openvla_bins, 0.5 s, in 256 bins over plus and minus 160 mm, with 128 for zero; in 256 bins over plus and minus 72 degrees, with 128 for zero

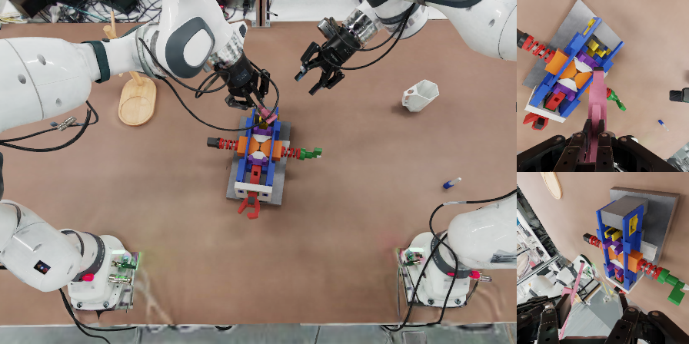R 136 -249 881, -67 67 31, 70 43 57, 60. L 6 -174 821, 42 47 78, 80 -60 -7, 10. Camera 1039, 0 -34 -94

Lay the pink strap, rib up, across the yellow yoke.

196 129 140 173 136 101 211 125 159 155 133 125 183 1
